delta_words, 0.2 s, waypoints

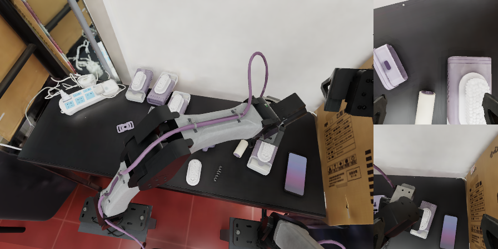R 304 296 227, 13 70 70, 99 -6 -13, 90. L 230 595 296, 26 88 40, 90 -6 -44, 90. Camera 717, 0 89 46, 100 0 0

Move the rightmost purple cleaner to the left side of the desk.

R right 0 tipaway 0 L right 56 down 22 tipaway 1
